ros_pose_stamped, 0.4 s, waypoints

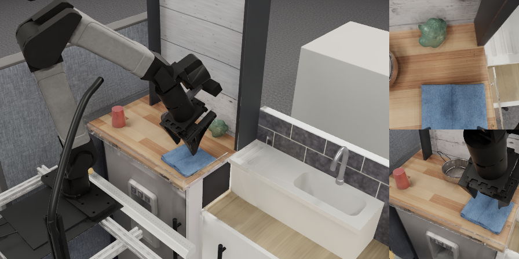R 266 -92 49, 47 -5 -88, -11 -99 0, 61. Camera -427 -743 730, 62 56 -55, 67 -74 1
pose: {position: {x: 0.2657, y: -0.0919, z: 0.0491}, orientation: {x: 0.968, y: -0.055, z: 0.246, w: 0.012}}
gripper: {position: 0.0607}

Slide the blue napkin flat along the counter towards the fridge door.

pose: {position: {x: 0.2645, y: -0.0894, z: 0.0143}, orientation: {x: 0.967, y: -0.044, z: 0.249, w: 0.004}}
gripper: {position: 0.0603}
